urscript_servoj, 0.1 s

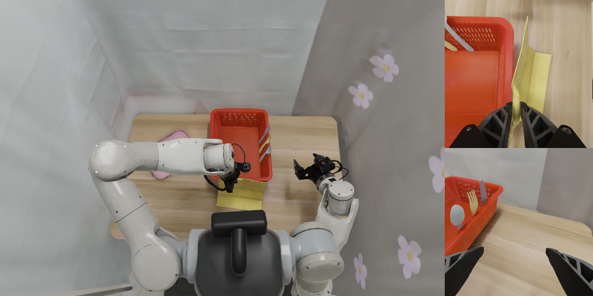R joints -114 -83 125 -135 -10 49 55, 357 -307 156, 80 20 -56, 25 -97 1, 82. L joints -24 -62 31 -119 -85 48 -14, 293 -21 161, -2 -26 -96, -100 5 1, 9. Camera -32 34 1228, 39 -1 -92, -6 -100 -1
servoj([-1.9881, -1.4451, 2.1904, -2.3524, -0.1705, 0.8608, 0.9560]) # right
rq_move(0) # right
servoj([-0.4258, -1.0814, 0.5351, -2.0739, -1.4911, 0.8383, -0.2390]) # left
rq_move(228) # left

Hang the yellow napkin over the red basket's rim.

servoj([-0.4730, -1.1274, 0.5670, -1.9414, -1.4350, 0.7961, -0.3839]) # left
rq_move(255) # left
